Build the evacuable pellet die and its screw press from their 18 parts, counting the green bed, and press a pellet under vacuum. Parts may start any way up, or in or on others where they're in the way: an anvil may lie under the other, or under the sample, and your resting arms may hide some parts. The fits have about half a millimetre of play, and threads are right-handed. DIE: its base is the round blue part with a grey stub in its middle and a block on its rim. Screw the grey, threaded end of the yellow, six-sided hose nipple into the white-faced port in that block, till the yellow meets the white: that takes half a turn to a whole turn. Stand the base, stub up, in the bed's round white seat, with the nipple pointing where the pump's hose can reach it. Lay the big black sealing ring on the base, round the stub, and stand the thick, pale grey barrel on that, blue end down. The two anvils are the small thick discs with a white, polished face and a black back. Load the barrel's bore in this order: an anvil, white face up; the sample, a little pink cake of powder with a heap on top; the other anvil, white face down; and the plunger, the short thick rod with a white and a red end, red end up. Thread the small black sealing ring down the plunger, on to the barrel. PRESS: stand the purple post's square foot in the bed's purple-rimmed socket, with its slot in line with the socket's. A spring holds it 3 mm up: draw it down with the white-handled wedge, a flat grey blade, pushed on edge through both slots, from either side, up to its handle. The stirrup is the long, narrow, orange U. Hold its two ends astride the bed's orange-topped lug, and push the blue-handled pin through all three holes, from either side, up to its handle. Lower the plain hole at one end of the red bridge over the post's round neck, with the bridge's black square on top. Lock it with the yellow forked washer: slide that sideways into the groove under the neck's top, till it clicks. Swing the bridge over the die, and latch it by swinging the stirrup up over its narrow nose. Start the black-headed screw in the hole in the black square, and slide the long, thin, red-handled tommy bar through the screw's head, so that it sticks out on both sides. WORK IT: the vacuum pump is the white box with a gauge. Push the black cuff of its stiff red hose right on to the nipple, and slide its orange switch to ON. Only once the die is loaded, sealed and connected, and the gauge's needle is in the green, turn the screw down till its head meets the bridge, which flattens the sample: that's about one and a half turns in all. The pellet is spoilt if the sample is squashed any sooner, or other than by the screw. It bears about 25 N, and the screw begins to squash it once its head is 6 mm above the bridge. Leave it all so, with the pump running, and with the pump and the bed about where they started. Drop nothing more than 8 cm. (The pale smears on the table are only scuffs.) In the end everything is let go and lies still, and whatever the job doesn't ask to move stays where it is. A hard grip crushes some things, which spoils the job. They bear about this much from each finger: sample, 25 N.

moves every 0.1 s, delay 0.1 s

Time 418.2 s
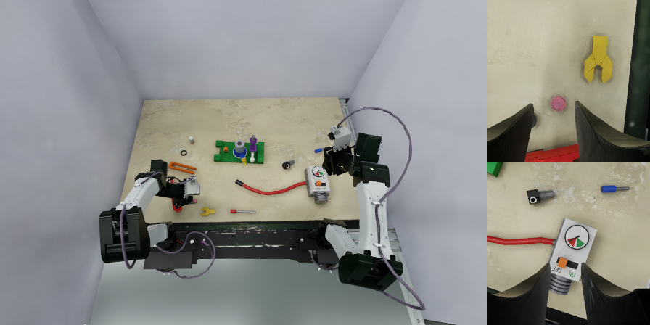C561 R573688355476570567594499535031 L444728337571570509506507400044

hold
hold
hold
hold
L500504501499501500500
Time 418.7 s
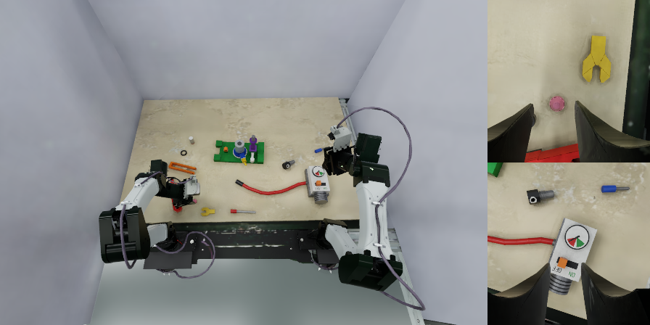C561 R573688355476570567594499535031 L444728336571570508506506400044

L500508501498501501500
L500510501
L499511502498501501500
L498511503498501501500
L499510502
L499509502
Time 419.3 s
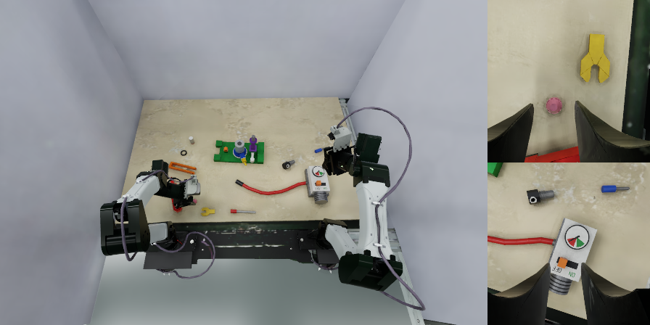C561 R573688355476570567594499535031 L444731336572570504505500400044

L499508503500501502500
L498509503
L498509501
L498507501
L498506501
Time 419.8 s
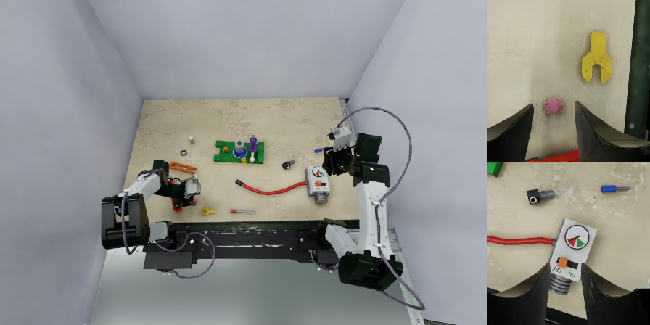C561 R573688355476570567594499535031 L444732337572570504505500400044

L498506500
L499506500
L499506500
L499506499
L499506499
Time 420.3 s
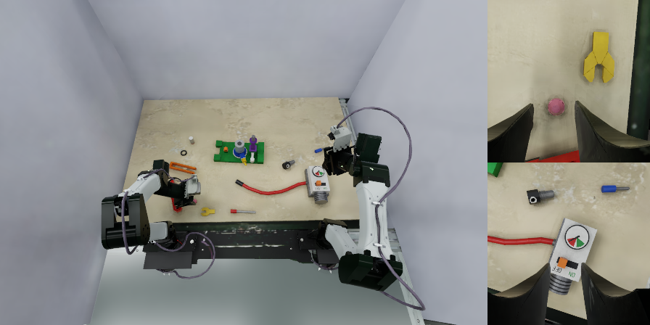C561 R573688355476570567594499535031 L444732337572570504505501400044

L499506498
L499505499
L499505498
L499505499
L499505499
L499505498
L499505498
L499505499
L499505499
L499505499
L499505498
L499505499
L499505498
L499505499
L499505498
L499505498
L499504498
L499504499
L499504499
L499504499
L499504499
L499506499499501502500
L499507499
L499508499498501502500
L498507500
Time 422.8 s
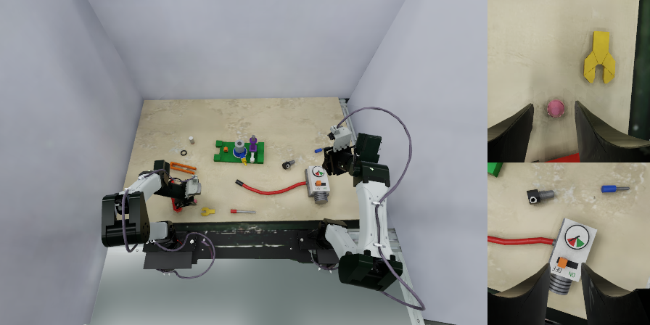C561 R573688355476570567594499535031 L444734337572570503504500400044

L498505500
L498504500
L498503500
L498503499
L498502499
